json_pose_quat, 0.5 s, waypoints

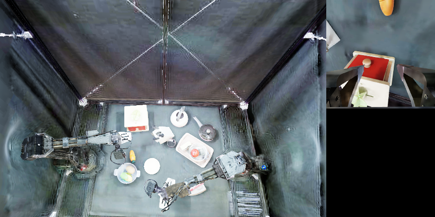R -182 -38 72, 2 -4 -100, -95 31 -3, 20. L 129 224 133, 32 -22 -92, -11 96 -26, 53. Camera -233 6 1242, 45 0 -89, 2 -100 1
{"right": {"position": [-0.182, -0.038, 0.072], "rotation": [0.004, 0.589, -0.808, 0.019], "gripper": 0.020}, "left": {"position": [0.129, 0.224, 0.133], "rotation": [0.153, -0.074, 0.978, -0.123], "gripper": 0.053}}

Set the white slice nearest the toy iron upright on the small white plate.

{"right": {"position": [-0.182, -0.036, 0.088], "rotation": [-0.001, 0.588, -0.809, 0.001], "gripper": 0.000}, "left": {"position": [0.097, 0.325, 0.179], "rotation": [0.134, -0.059, 0.989, -0.007], "gripper": 0.060}}
